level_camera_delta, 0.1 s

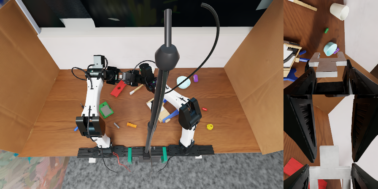R -107 689 586, -86 31 40, 10 -67 74, 45. L -130 670 580, 51 66 55, 11 -68 72, 37. Camera 995, 1 84 55, 100 -1 0

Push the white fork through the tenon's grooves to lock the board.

R500500500500500500487 L500508500498499501501
